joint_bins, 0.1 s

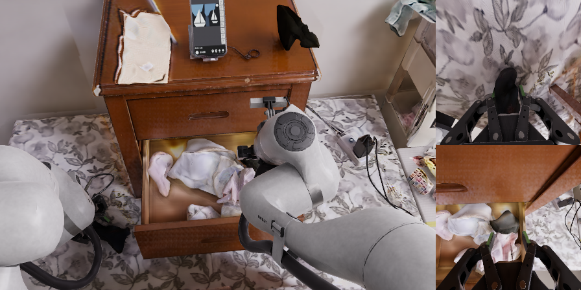R joints 1 -28 26 -151 2 152 23, 458 -110 305, 49 4 -87, 8 -100 0, 70. L joints 13 6 -7 -156 -31 163 -29, 396 348 29, 6 -17 -98, 91 -39 12, 56. Camera -118 15 1123, 60 -1 -80, -2 -100 0

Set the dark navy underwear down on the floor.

120 137 134 128 120 137 134 196 128 128 128 128 128 128 128 198
